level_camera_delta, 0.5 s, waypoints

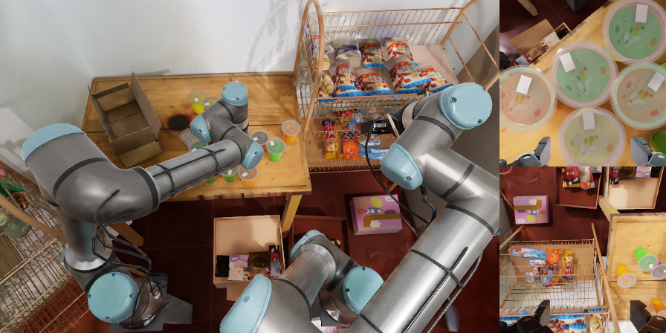R 347 657 470, -2 88 47, -100 -1 -3, 88. L -43 968 603, 0 100 1, -81 0 59, 87. Camera 1066, 0 88 48, 100 0 0

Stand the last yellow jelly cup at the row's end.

L498528501500501501501
